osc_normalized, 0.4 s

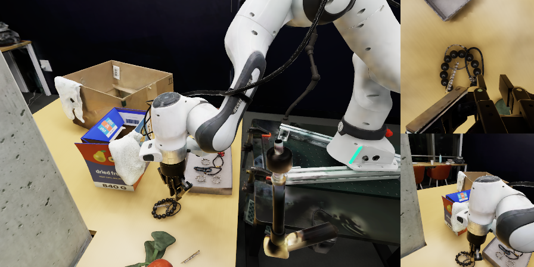R 584 289 99, 0 0 -100, -84 54 0, 24. Camera 404 752 683, 17 -80 -57, -98 -21 0

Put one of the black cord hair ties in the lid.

[0.000, 0.001, -0.004, 0.000, 0.000, 0.000, 0.47]
